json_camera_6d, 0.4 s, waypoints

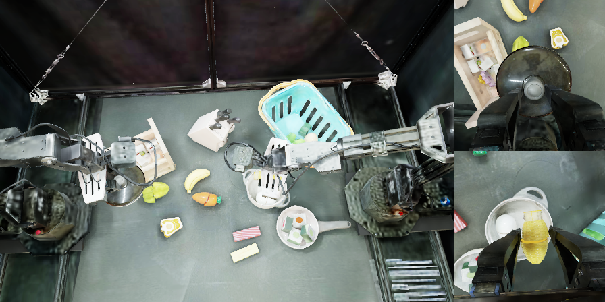R 106 67 935, -19 24 95, 20 -94 28, 37. L -261 72 810, 30 33 89, 20 90 -40, 26. Camera 973, 0 -42 -91
{"right": {"position": [0.106, 0.067, 0.935], "rotation": [-0.961, -0.242, -0.131, 0.198, -0.939, 0.280], "gripper": 0.037}, "left": {"position": [-0.261, 0.072, 0.810], "rotation": [0.935, -0.293, -0.199, 0.196, 0.896, -0.400], "gripper": 0.026}}

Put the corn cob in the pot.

{"right": {"position": [0.113, 0.070, 0.943], "rotation": [-0.957, -0.261, -0.129, 0.210, -0.926, 0.313], "gripper": 0.030}, "left": {"position": [-0.262, 0.072, 0.811], "rotation": [0.933, -0.302, -0.194, 0.203, 0.890, -0.407], "gripper": 0.021}}
